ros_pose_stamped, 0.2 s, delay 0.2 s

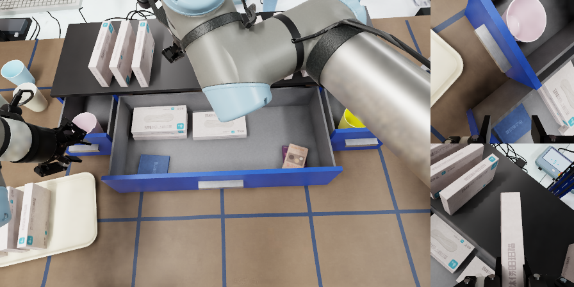R 617 43 359, 53 13 -84, 59 -77 25, 21. L 452 334 196, 28 -19 -94, 77 -53 34, 44. Camera 177 -20 808, 41 4 -91, -2 -100 -5
right_pose: {position: {x: 0.6168, y: 0.0429, z: 0.3590}, orientation: {x: 0.898, y: 0.338, z: 0.281, w: 0.033}}
right_gripper: {position: 0.0212}
left_pose: {position: {x: 0.4516, y: 0.3344, z: 0.1961}, orientation: {x: 0.871, y: 0.459, z: 0.081, w: 0.155}}
left_gripper: {position: 0.0438}

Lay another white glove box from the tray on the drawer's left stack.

right_pose: {position: {x: 0.6056, y: 0.0338, z: 0.3273}, orientation: {x: 0.845, y: 0.443, z: 0.299, w: 0.039}}
right_gripper: {position: 0.0098}
left_pose: {position: {x: 0.4314, y: 0.3613, z: 0.1867}, orientation: {x: 0.903, y: 0.403, z: 0.061, w: 0.134}}
left_gripper: {position: 0.0440}
